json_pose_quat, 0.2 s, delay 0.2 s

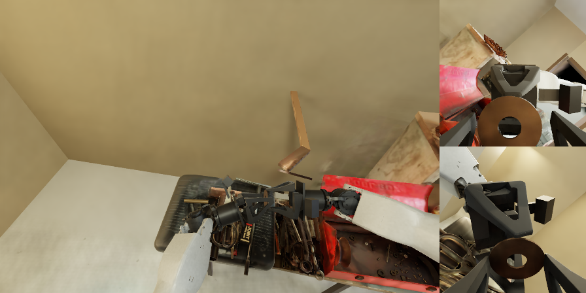R 482 -81 303, 4 100 -4, 74 0 67, 51. L 479 -72 304, 26 -94 24, -67 0 74, 69. Base. Camera 157 61 862, 69 0 -72, 1 -100 0
{"right": {"position": [0.482, -0.081, 0.303], "rotation": [0.268, -0.305, -0.655, -0.637], "gripper": 0.051}, "left": {"position": [0.479, -0.072, 0.304], "rotation": [0.696, 0.603, -0.134, 0.366], "gripper": 0.069}, "base": [0.000, 0.000, 0.000]}

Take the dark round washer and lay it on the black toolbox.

{"right": {"gripper": 0.040}, "left": {"position": [0.481, -0.068, 0.303], "rotation": [0.694, 0.604, -0.133, 0.368], "gripper": 0.070}}
